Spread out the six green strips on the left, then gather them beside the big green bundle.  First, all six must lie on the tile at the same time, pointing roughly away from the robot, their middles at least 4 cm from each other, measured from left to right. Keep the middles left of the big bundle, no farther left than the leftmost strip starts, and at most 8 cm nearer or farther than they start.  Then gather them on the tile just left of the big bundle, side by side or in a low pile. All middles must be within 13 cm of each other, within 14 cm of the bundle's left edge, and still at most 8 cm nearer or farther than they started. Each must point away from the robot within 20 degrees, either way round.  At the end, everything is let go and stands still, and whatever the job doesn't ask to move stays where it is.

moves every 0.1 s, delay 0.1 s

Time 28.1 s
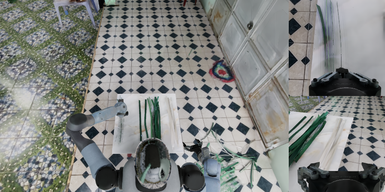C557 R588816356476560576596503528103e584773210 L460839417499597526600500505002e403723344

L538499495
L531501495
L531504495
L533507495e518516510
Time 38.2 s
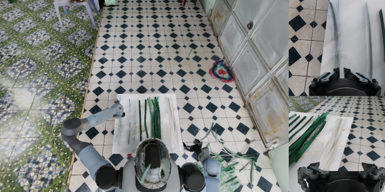C557 R588816356476560576596503528103e584773210 L448839414498596526599500510012e393726336

L499501500
hold
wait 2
L500503499500499500500
L501505499
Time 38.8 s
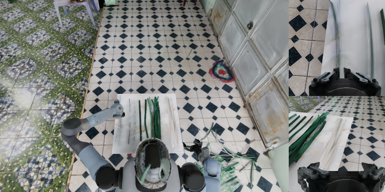C557 R588816356476560576596503528103e584773210 L448839414497596526599500511012e394726336

L501508499
L500509500
L500508500
L500507500
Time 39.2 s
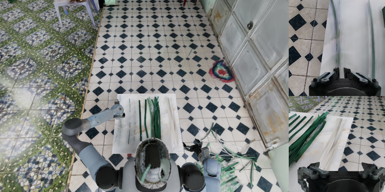C557 R588816356476560576596503528103e584773210 L448843413497597526599500511012e394727337

L500503500500500500488e503496503
L500501500500500500488e503495503
L500498502501500500494
L501499502
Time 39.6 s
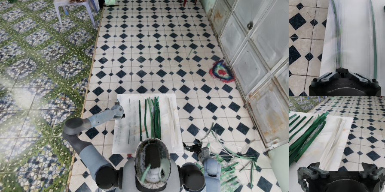C557 R588816356476560576596503528103e584773210 L448844413497596526599500511002e395726338

hold
hold
L501495500
L501491500
L503489501
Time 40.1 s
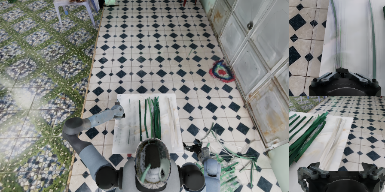C557 R588816356476560576596503528103e584773210 L448842413497596526599500511002e395726338

L505489501
L505492501
L504495502
L503497502
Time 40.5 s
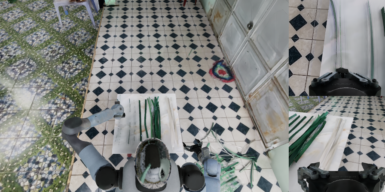C557 R588816356476560576596503528103e584773210 L448840413497596526599500511002e395724337

L503497502
L503497502
L503497502
L502498501
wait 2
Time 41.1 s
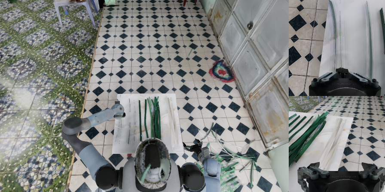C557 R588816356476560576596503528103e584773210 L449840413497596526599500511002e395724338

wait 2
L510500495
L520500489500501500499
L522506489
L515513491
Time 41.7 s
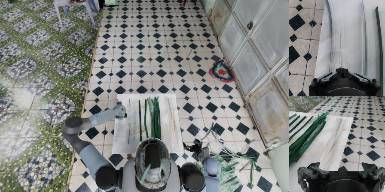C557 R588816356476560576596503528103e584773210 L455840411498596527599500510002e396725339

L506513495
L502509497
L499505499499501501517
L498503499499501501517
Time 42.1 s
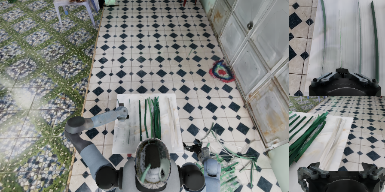C557 R588816356476560576596503528103e584773210 L457843410498597526600500509009e397726340

L497493500500500500514
L496484500500500500505
L484484502497501497500
L477489504495501495500
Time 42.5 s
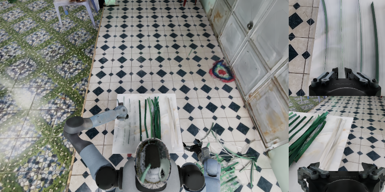C557 R588816356476560576596503528103e584773210 L456839409501597524600498507018e395724338

L470493507496499495500
L484496505498500497500
L486499504499500498540
L487501503498501497540
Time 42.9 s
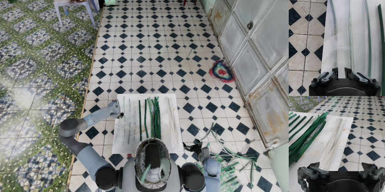C557 R588816356476560576596503528103e584773210 L448837410506598519599492507028e391723334

L483501504497499498534
L486501504498499498516e500492500
L490500503499500498506e501490501
L487502500498500500500
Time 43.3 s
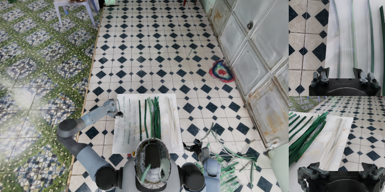C557 R588816356476560576596503528103e584773210 L444836412510598517599488507062e390721333

L490503499
L491504500498500500500
L490504499498500499500
L489504500e503490502
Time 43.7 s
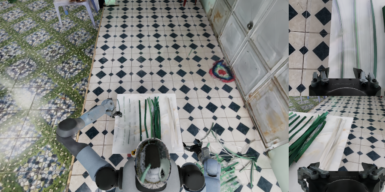C557 R588816356476560576596503528103e584773210 L441836412513598515599486507062e392716334

L492504499502522503540e518463513
L494502499505545507540
L490501497506553510532
L488502496506554510513e522472511
